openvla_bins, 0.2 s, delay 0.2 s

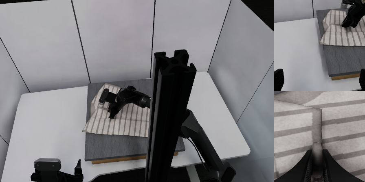R -132 94 1149, -45 37 82, 30 -80 52, 12. L -256 254 792, 1 -36 93, 100 3 0, 99. Camera 1049, 0 -66 -75

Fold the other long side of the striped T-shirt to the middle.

129 129 129 128 128 128 0 128 128 128 128 128 128 255
